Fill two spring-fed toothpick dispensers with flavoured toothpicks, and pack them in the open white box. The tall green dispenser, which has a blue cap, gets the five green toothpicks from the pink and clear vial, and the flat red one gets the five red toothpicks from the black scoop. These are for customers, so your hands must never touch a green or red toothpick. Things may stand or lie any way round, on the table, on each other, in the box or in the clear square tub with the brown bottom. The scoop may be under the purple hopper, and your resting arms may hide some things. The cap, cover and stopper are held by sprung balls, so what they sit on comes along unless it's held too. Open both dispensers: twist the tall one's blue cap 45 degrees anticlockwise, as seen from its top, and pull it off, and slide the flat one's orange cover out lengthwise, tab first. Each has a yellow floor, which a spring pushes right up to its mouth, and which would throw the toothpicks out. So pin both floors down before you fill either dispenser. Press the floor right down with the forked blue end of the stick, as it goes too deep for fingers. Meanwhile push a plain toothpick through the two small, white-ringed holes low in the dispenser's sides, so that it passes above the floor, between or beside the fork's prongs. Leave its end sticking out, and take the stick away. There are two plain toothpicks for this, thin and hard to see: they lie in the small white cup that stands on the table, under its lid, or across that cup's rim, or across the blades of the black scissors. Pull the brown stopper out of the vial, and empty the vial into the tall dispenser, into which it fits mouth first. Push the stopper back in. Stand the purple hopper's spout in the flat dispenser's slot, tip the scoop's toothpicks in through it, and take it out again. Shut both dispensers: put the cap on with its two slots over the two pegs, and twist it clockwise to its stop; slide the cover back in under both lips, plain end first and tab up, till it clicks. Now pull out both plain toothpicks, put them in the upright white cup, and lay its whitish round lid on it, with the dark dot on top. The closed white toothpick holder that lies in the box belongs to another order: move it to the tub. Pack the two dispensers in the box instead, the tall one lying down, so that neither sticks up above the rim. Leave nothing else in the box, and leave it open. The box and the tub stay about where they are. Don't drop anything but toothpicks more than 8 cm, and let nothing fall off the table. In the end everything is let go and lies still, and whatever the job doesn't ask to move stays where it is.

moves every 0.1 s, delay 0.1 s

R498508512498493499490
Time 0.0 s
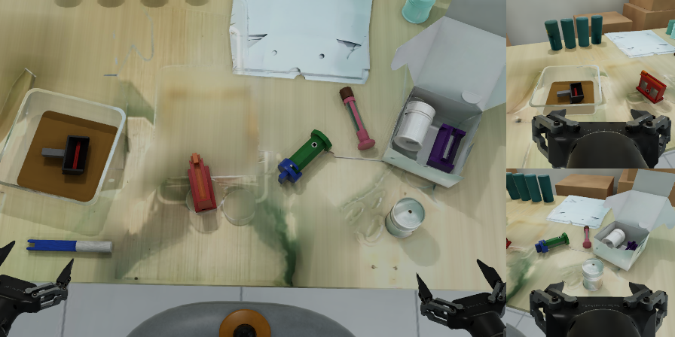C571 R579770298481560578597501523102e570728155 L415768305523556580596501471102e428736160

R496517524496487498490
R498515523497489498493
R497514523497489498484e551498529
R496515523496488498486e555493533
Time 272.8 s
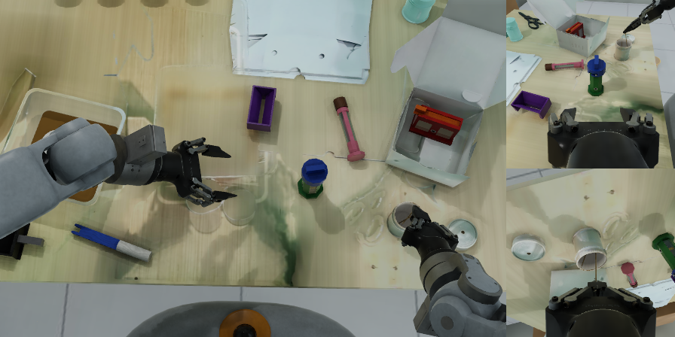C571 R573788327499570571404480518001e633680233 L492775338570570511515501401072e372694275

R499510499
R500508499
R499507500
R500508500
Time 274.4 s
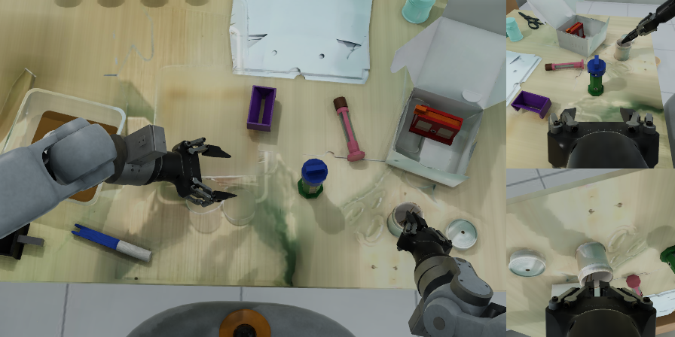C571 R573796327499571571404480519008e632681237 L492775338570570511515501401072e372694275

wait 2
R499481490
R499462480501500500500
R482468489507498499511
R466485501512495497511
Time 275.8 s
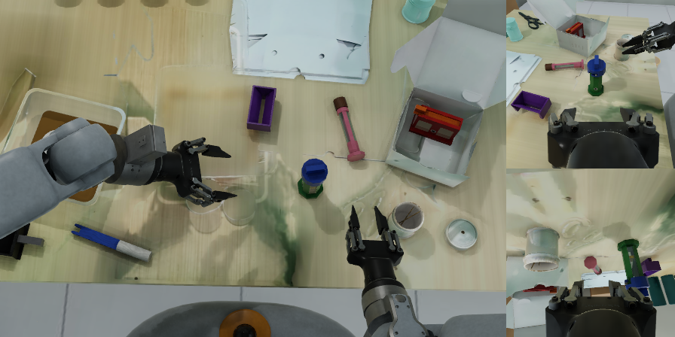C571 R546788328494542591400491498043e622701258 L492775338570570511515501401072e372694275

R476510504509497496514
R473510504508496497510
R485508502504498498500e493524494
R488505502503499498500e496522486
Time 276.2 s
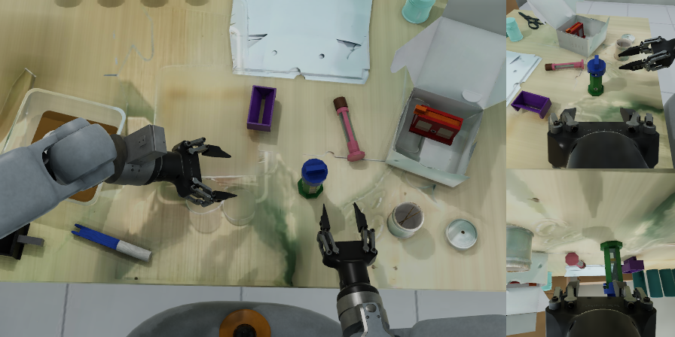C571 R537790330491533594400495493054e618713259 L492775338570570511515501401072e372694275

R490505502504499498500
R487505502504498499500
R490504502503499499500e495517490
R492502502503499499500e497517485
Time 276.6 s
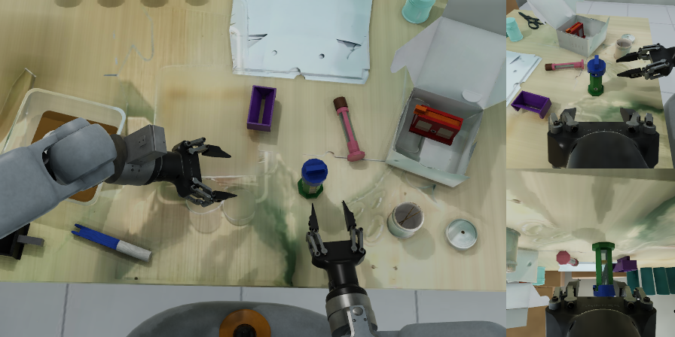C571 R533791331490528595401498490054e616718256 L492775338571570511515501401072e372694275

R495504500
R495504501502500499500
R493501502
R494502501502499499500e498512487
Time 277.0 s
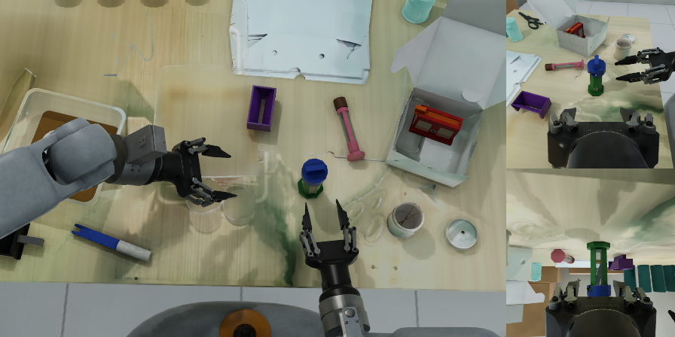C571 R531792331490526596401499490054e615723253 L492775338571570511515501401072e372694275

R495501501e499512483
R501504499
hold
hold
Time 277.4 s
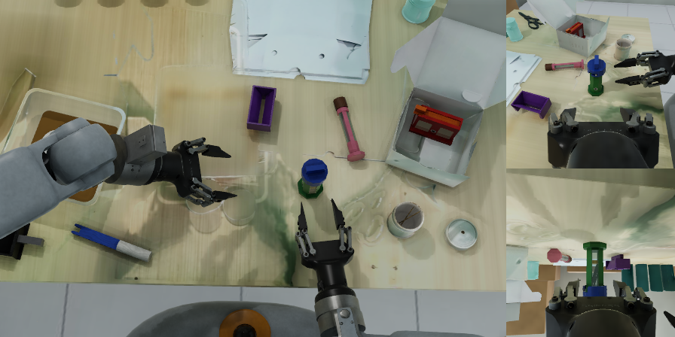C571 R529792332489525596401500489054e614726250 L492775338571570511515501401072e372694275

hold
R499503510
R498505518
R498503521
R499501517e497507496
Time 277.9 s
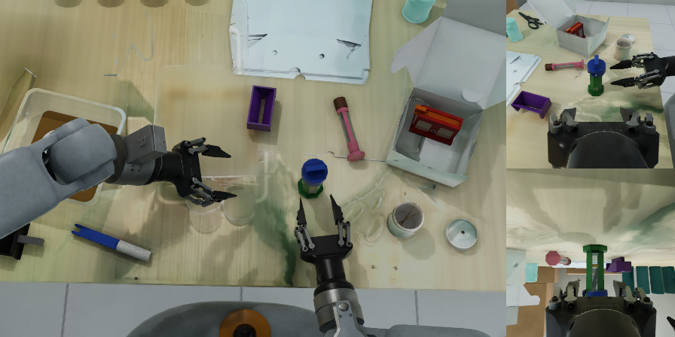C571 R529794337489525596401500488054e613727251 L492775338571570511515501401072e372694275

R499501513e498508493
R501503510
R500503508
R499501507
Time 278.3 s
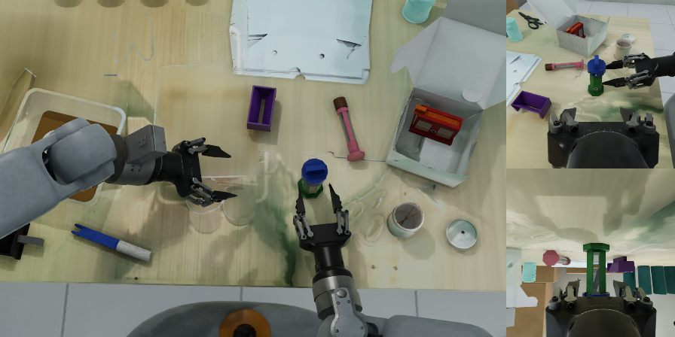C571 R529795340489525596401500489054e612728250 L492775338571570511515501401072e372694275

R498500508
R498500509e497506495
R499500508e498506494
R501501504
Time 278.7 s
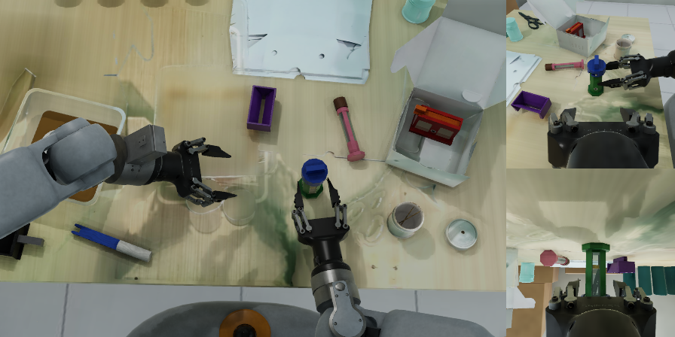C571 R529795343489524596401500489054e612730250 L492775338571570511515501401072e372694275

R500501502501500500460
R499500501501500500460
R499501500500500501460
R499501500500500501466
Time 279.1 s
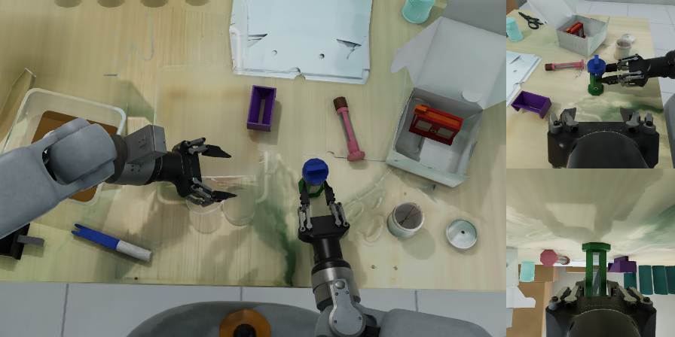C571 R529795344489523597401500489034e611730249 L492775338571570511515501401072e372694275

R499501500500500500466
R499501499500500500466
hold
hold
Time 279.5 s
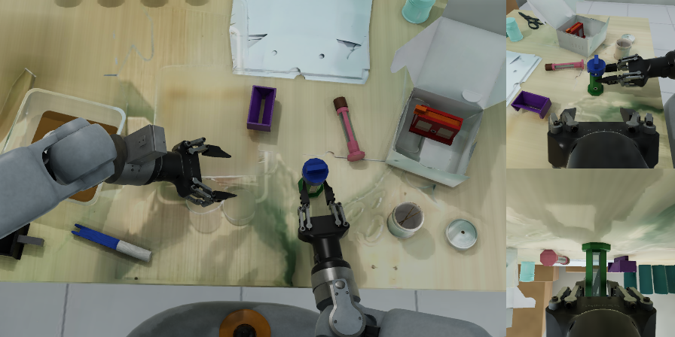C571 R529795344490525596401499490034e613729249 L492775338571570511515501401072e372694275

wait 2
R503482500497503503490
R507464501495505505490
R511459506495508509490
R513466510494511512490e507493495
R515476509493512512490e504497495
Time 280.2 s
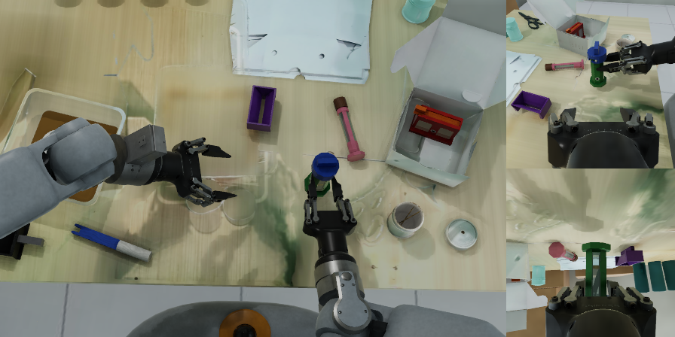C571 R534786344497533594401489501034e615726248 L492775338571570511515501401072e372694275

R515479508493513512490
R516484507493513511490
R515483509493512512490
R516483510493512512490
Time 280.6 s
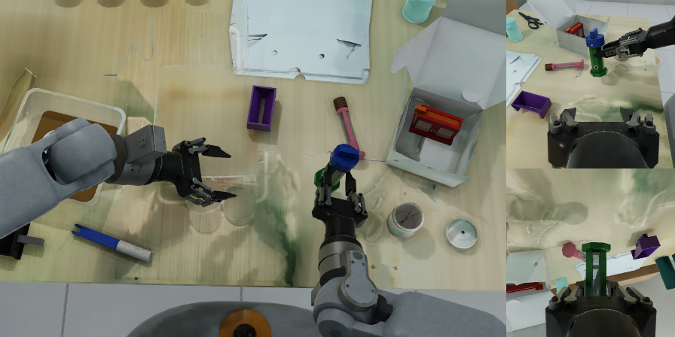C571 R540783345508547588406475522034e616725247 L492775338571570511515501401072e372694275

R517482511494512512490
R516484511494512512490e500501498
R517485511494513511490e499503498
R517488509493513511490
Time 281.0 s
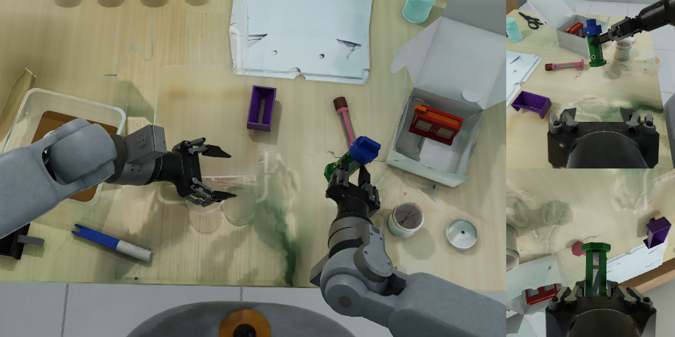C571 R548780348515559579417464542034e617723248 L492775338571570511515501401072e372694275

R515488509493512512490
R517485511494512512490
R520486512494513511490
R521487512493514510490
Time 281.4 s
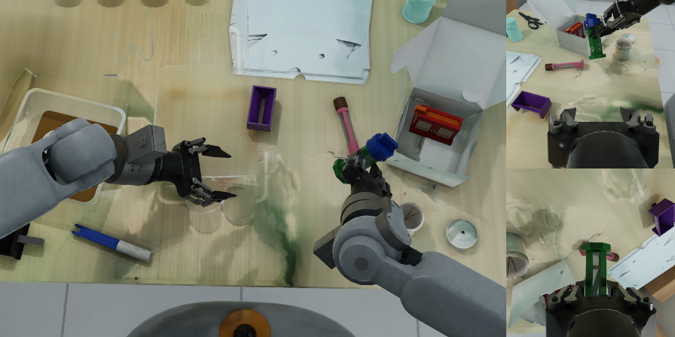C571 R553779349517572568432458561034e617723249 L492775338571570511515501401072e372694275

R520488512493513511490
R518487513494513511490
R521488512494514511490
R519489512493513511490
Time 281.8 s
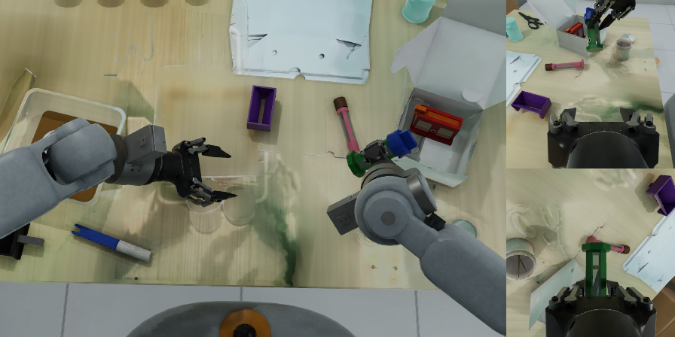C571 R561777351515584553454459579034e617722251 L492775338571570511515501401072e372694275

R520490512493513511490
R520490512493513511490
R520491511493514511490
R520491511493514511490e503487510
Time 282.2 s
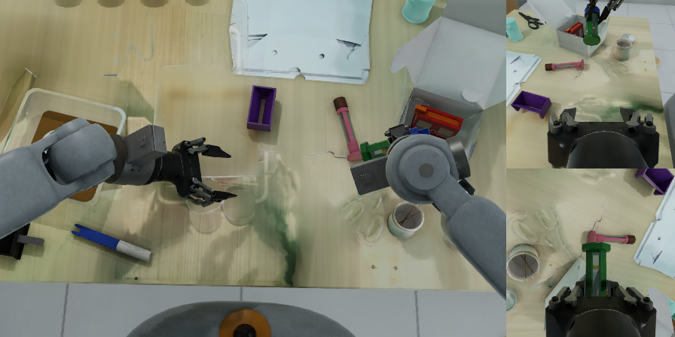C571 R567776352510591541473463589034e617720253 L492775338571570511515501401072e372694275

R520491511492513511490e505484511
R523491512493513510490
R522492511493514511490
R520494510492514511490
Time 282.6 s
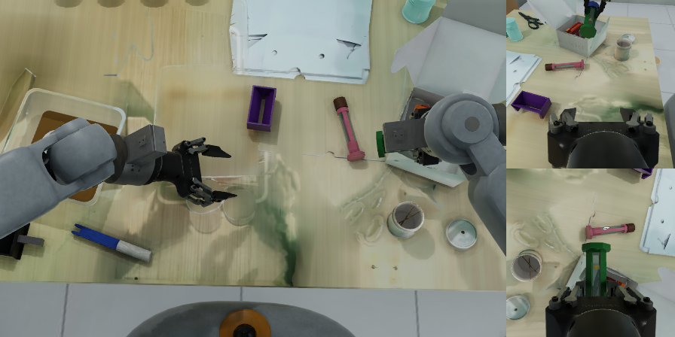C571 R574775355500597526498474597034e617716257 L492775338571570511515501401072e372694275

R520495510492514511490e503483511
R519496510492513511490e505480511
R525497510492513510490
R522501509492514511490
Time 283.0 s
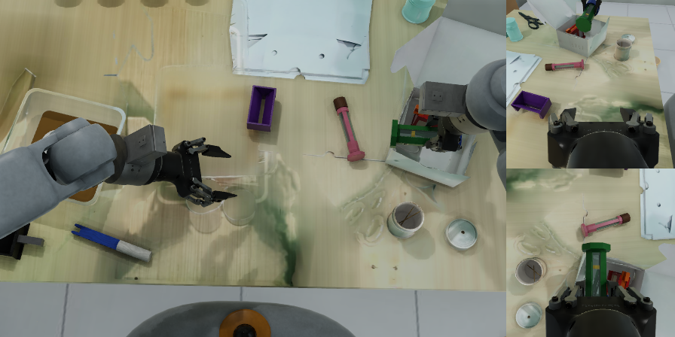C571 R581775357487598514519488597034e617713261 L492775338571570511515501401072e372694275

R518504509492513510490
R511501507495508506490e502486508
R508503505498505503490e504485505
R507505504499503502490
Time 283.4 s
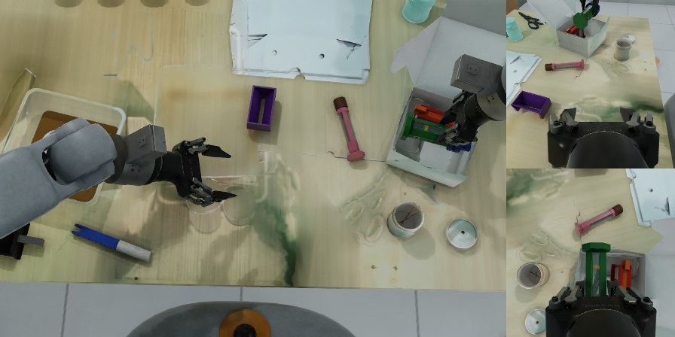C571 R584777359480598509529497596034e617711263 L492775338571570511515501401072e372694275

R507507502499503502490
R504505503
R502505502499501501490e503489503
R501504502499501502490e503486504
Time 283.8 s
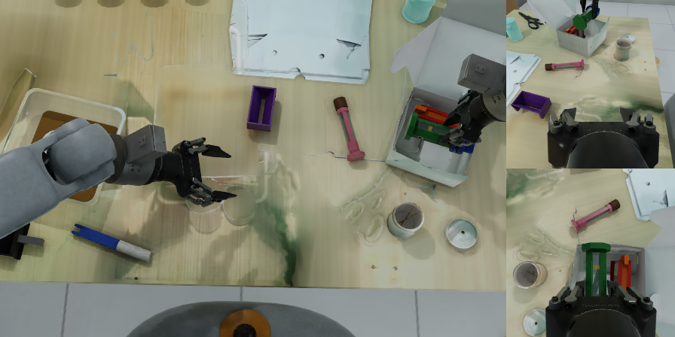C571 R585781359477597508532500595034e617709263 L492775338571570511515501401072e372694275

R506502503499502500490
R506502503
R502501503500501501490
R500499503e502491502
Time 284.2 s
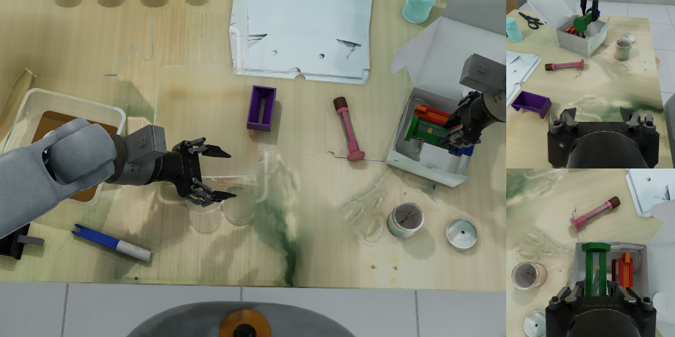C571 R586783359476597507534502594034e618706264 L492775338571570511515501401072e372694275

R500498502e503491501
R503497502
R502496503
R501496503
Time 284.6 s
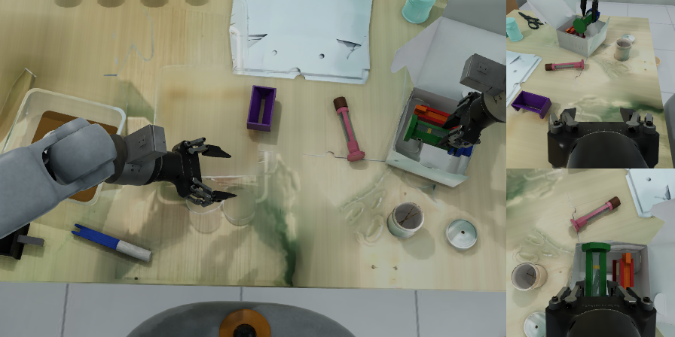C571 R586783359476597507534502594034e618705264 L492775338571570511515501401072e372694275

R501496503
R501497502
R501497502
R501497502
R501497502
R501497502
R500498501
R500498501
R500498501
R500498501
R500498501
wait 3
R500511502
R500522503
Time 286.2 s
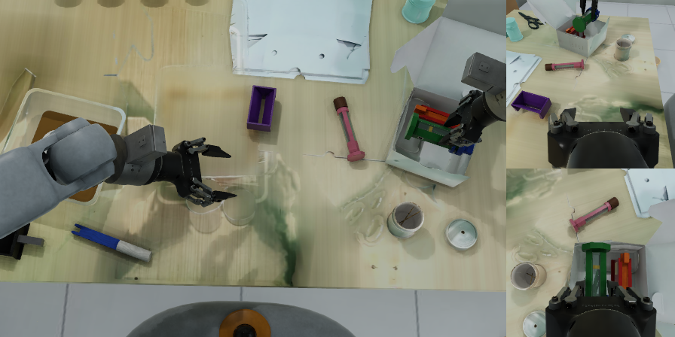C571 R587784361477597508534500594034e618706265 L492775338571570511515501401072e372694275

R500532499
R500533497
R500525496
R499521496e499499501
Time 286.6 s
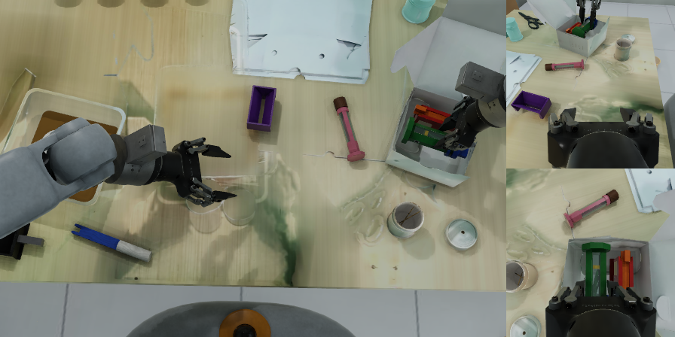C571 R587793361477597508534501594034e617708265 L492775338571570511515501401072e372694275

R499519498e500498502
R503517497
R502513499
R499512499
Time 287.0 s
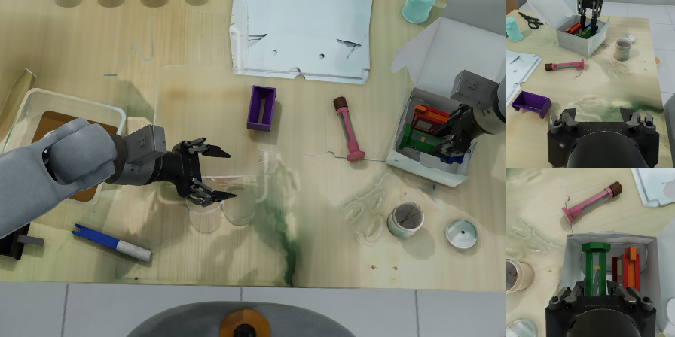C571 R587799361477597508534500594034e616709266 L492775338571570511515501401072e372694275

R499510498
R499508498
R500509498
R500510497
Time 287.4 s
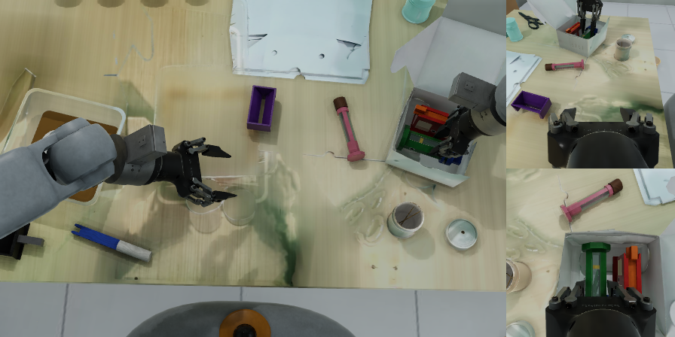C571 R587801361477597508534500594034e615709267 L492775338571570511515501401072e372694275

R500510497e500498501
R500508498e501497501
R502504499500500500514
R501502500500500500508
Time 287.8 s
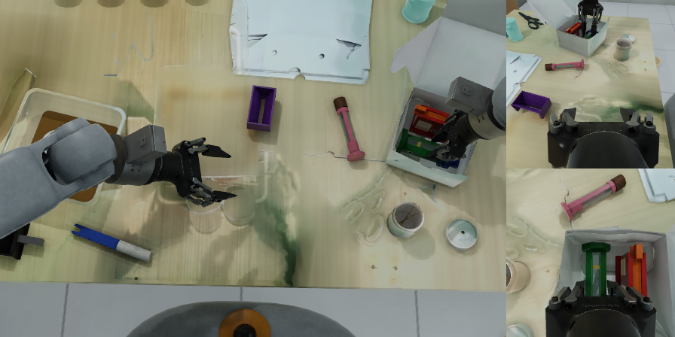C571 R586803360476597508534501594037e615709267 L492775338571570511515501401072e372694275

R501502499500500500507
R501502499
R500502498
R500502498
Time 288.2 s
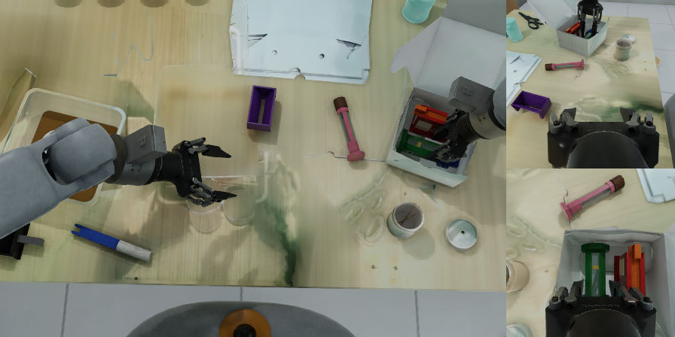C571 R587803360476597508534501594041e616708267 L492775338571570511515501401072e372694275

R500502498
R500502498
R500502498
R500502498
R500502498
R500502499
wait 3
R500478500
R500454500
R503438501
R505437499
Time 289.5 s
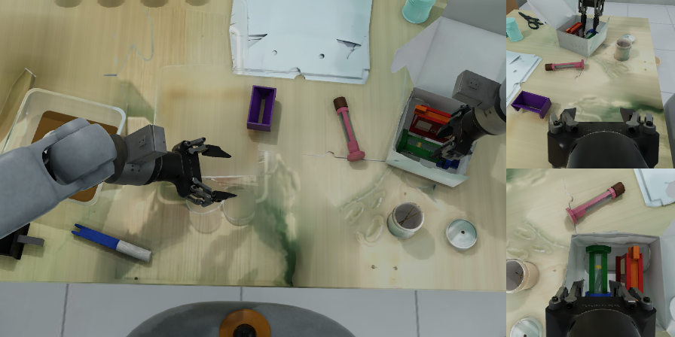C571 R587790359476597507534502594041e619704264 L492775338571570511515501401072e372694275

R514447485502498500508
R520455474502496500508
R520477467501496500517
R514493468501496500513e516483469
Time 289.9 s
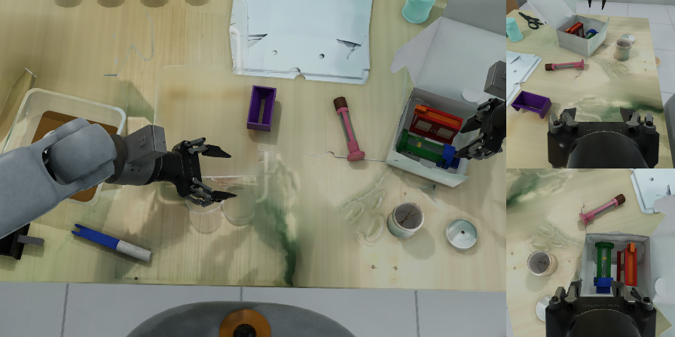C571 R593773350475597507531501595051e625696255 L492775338571570511515501401072e372694275

R513504465500496500509e514485469
R510503476
R508506478500498499512
R507512472500496500511
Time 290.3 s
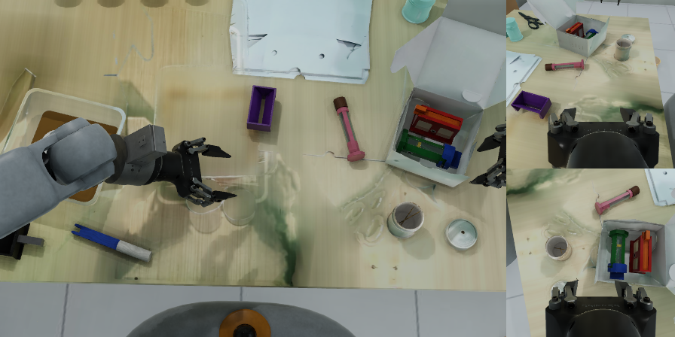C571 R597775340475597507528500596063e630691245 L492775338571570511515501401072e372694275

R512516464500496500508
R508511475
R504515477499498499508
R503520476500497500508
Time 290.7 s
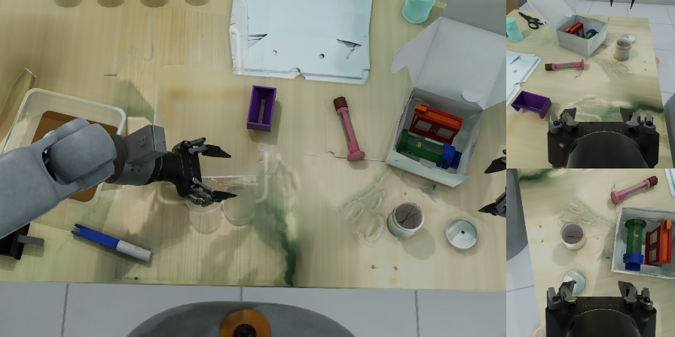C571 R601780330475597507524499597072e632689236 L492775338571570511515501401072e372694275

R505525471499497500506
R505518478
R500517486499498500500
R498517491
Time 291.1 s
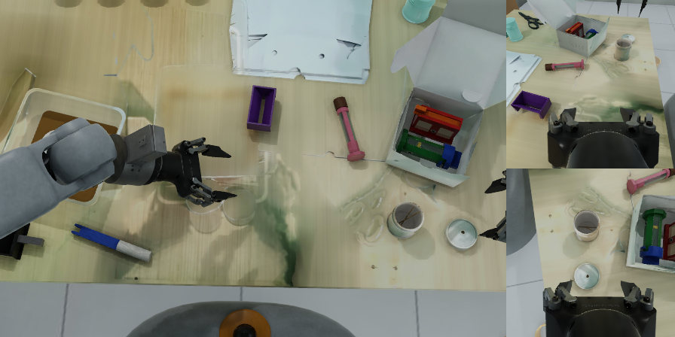C571 R602788322475597506521499598078e632688232 L492775338571570511515501401072e372694275

R498518491
R497515493
R498512494500499500500
R498510495
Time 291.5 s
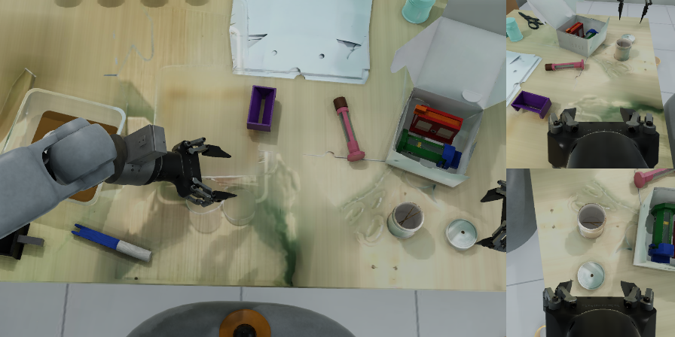C571 R602793320475597506521499598078e632688232 L492775338571570511515501401072e372694275

R498508496
R498506496
R498506497
R498507497500498501500
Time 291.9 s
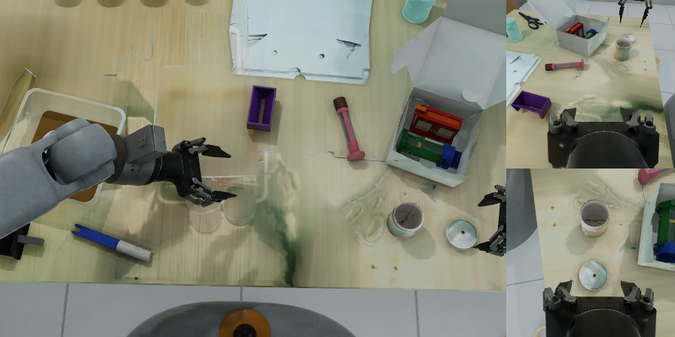C571 R601796319475597506520499598078e632688231 L492775338571570511515501401072e372694275

R499507497
R500504498
R500502499
hold
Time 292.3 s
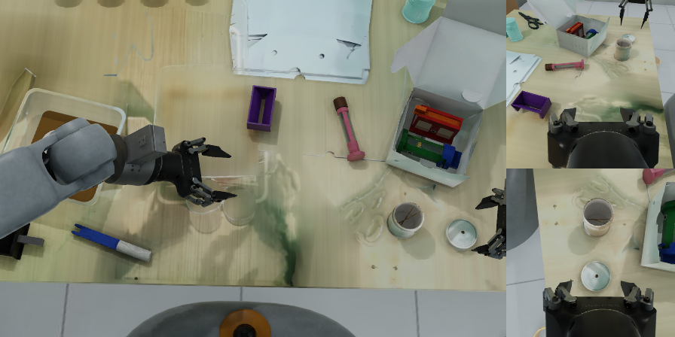C571 R601797318475597505519500598078e632689232 L492775338571570511515501401072e372694275

hold
R497510500500501500500
R496518500
R495520498499501500500
R497515498
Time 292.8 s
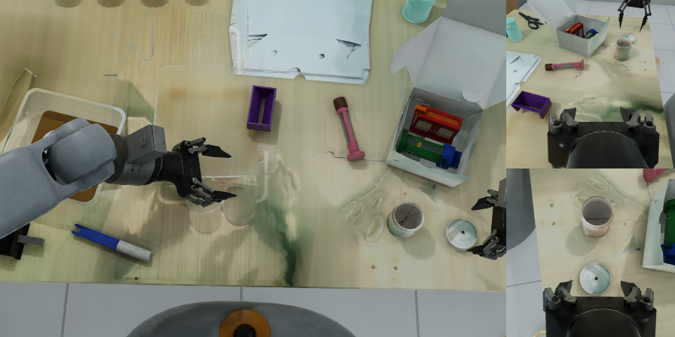C571 R600803319475597506520499598078e632691233 L492775338571570511515501401072e372694275

R498512499
R499510499
R498509500
R498508500
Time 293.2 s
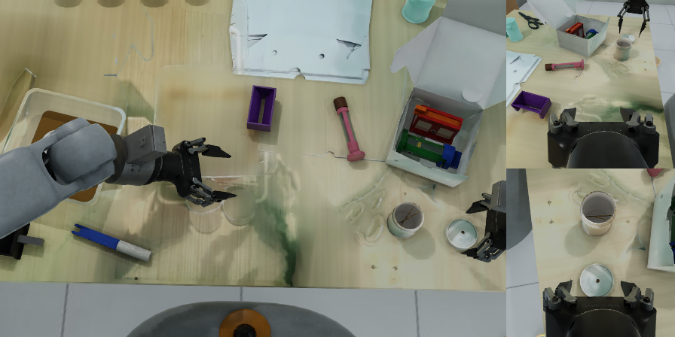C571 R599806319475597506521500598078e632692235 L492775338571570511515501401072e372694275

R498507500
R499507499
R499507500
R500506500
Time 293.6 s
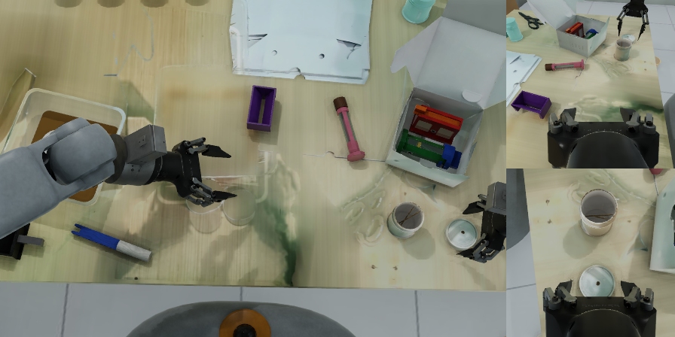C571 R598809319475597506521500598078e631693235 L492775338571570511515501401072e372694275

R500503500500500500460
R501501499500501500460
R500500499500500500460
R501500499500500500460
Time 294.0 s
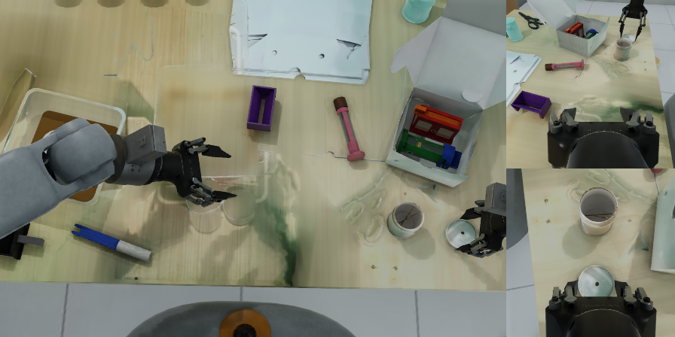C571 R598809319475597506521500598058e631693236 L492775338571570511515501401072e372694275

R500500499500500500460
R500500499500500500460
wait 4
R497477500
R493454501
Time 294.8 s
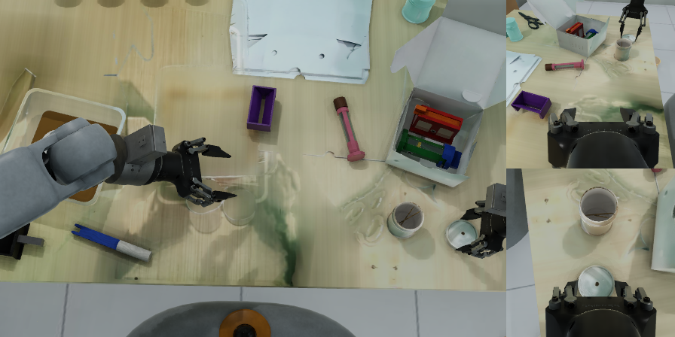C571 R598808317475597504521501598058e631692235 L492775338571570511515501401072e372694275

R478445511
R464451515
R459465514
R463476513
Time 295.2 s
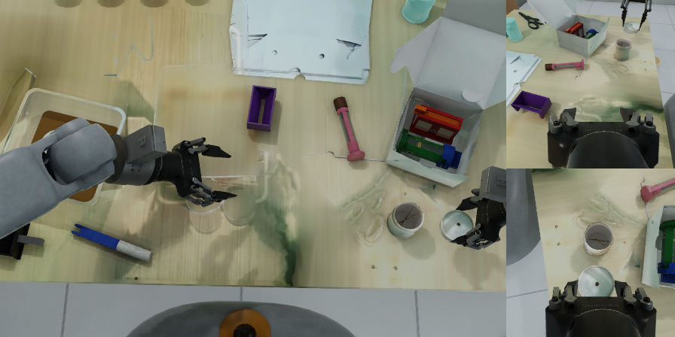C571 R588790320475597505522500598058e632689234 L492775338571570511515501401072e372694275

R469483510
R475486508
R481496507
R485504506e497511508
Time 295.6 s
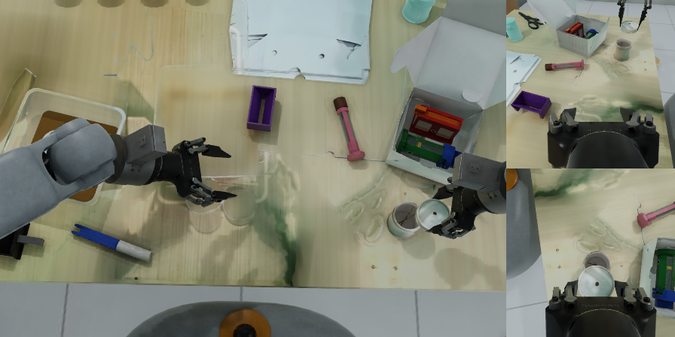C571 R577786323475597506522500598058e631692238 L492775338571570511515501401072e372694275

R488508504e497511507
R490507502
R493505502
R494504503
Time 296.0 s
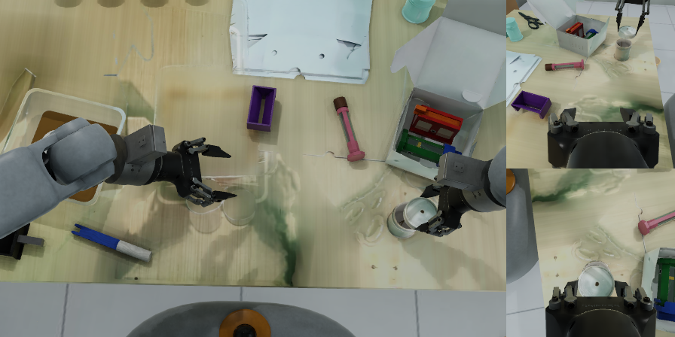C571 R574788324474596506521500598058e630694239 L492775338571570511515501401072e372694275

R495504502
R495504501
R495505501
R495504502
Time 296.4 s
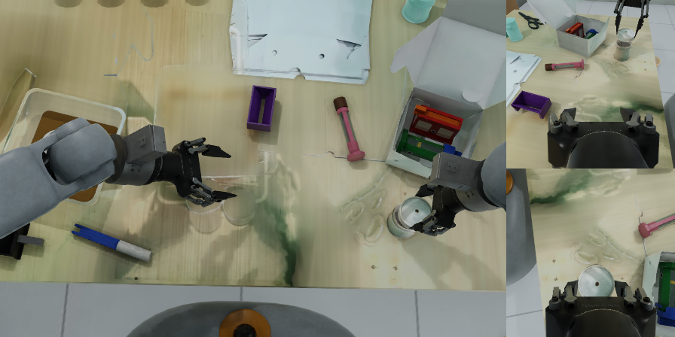C571 R572790325474596506521500598058e630695241 L492775338571570511515501401072e372694275

R497502501
hold
hold
hold
